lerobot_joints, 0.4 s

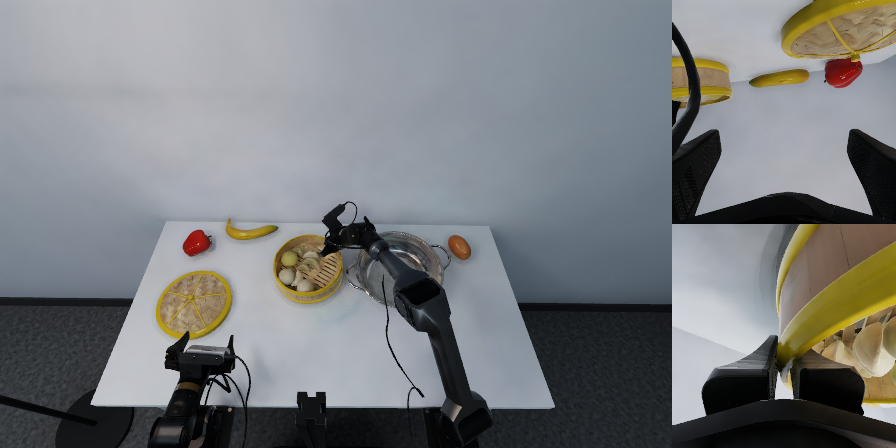R joints 27 139 -116 17 39 -31, 524 10 58, 41 41 -82, -73 69 -3, 8. L joints -1 -1 0 3 26 3, 172 298 143, 93 2 -37, 3 99 13, 100. Camera -103 4 951, 62 -2 -78, 0 -100 2
{"right_j1.pos": 26.9, "right_j2.pos": 138.6, "right_j3.pos": -116.2, "right_j4.pos": 16.6, "right_j5.pos": 39.3, "right_j6.pos": -30.6, "right_grip.pos": 8, "left_j1.pos": -1.3, "left_j2.pos": -1.0, "left_j3.pos": 0.4, "left_j4.pos": 2.8, "left_j5.pos": 25.7, "left_j6.pos": 2.7, "left_grip.pos": 100}

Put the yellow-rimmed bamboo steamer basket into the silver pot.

{"right_j1.pos": 27.1, "right_j2.pos": 136.1, "right_j3.pos": -133.0, "right_j4.pos": 12.4, "right_j5.pos": 56.6, "right_j6.pos": -22.1, "right_grip.pos": 0, "left_j1.pos": -1.3, "left_j2.pos": -1.0, "left_j3.pos": 0.4, "left_j4.pos": 2.8, "left_j5.pos": 25.7, "left_j6.pos": 2.7, "left_grip.pos": 100}
